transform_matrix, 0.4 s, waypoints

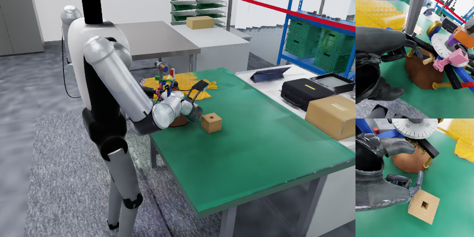R 449 -77 103, 15 91 -38, 69 -37 -62, 46, tips 78 128 73, 41 140 146, 26 100 68, 2 107 72, -20 113 68. L 302 88 73, 18 -81 -56, -94 3 -34, 87, tips 65 -101 112, 2 -162 154, -8 -97 68, -29 -99 69, -49 -97 67. Camera -161 -1176 768, 38 77 -51, 90 -44 0
right matrix: 0.703 0.694 0.155 0.449 0.168 -0.373 0.912 -0.077 0.691 -0.615 -0.379 0.103; gripper: 0.046; thumb: 0.078 0.128 0.073; index: 0.041 0.140 0.146; middle: 0.026 0.100 0.068; ring: 0.002 0.107 0.072; little: -0.020 0.113 0.068
left matrix: -0.289 -0.941 0.176 0.302 -0.588 0.029 -0.808 0.088 0.755 -0.338 -0.562 0.073; gripper: 0.087; thumb: 0.065 -0.101 0.112; index: 0.002 -0.162 0.154; middle: -0.008 -0.097 0.068; ring: -0.029 -0.099 0.069; little: -0.049 -0.097 0.067

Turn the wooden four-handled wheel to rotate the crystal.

right matrix: 0.582 0.804 0.124 0.439 0.302 -0.355 0.885 -0.128 0.755 -0.478 -0.449 0.132; gripper: 0.050; middle: 0.026 0.099 0.068; ring: 0.002 0.107 0.071
left matrix: -0.290 -0.941 0.178 0.303 -0.585 0.027 -0.811 0.081 0.758 -0.339 -0.558 0.072; gripper: 0.092; thumb: 0.065 -0.102 0.112
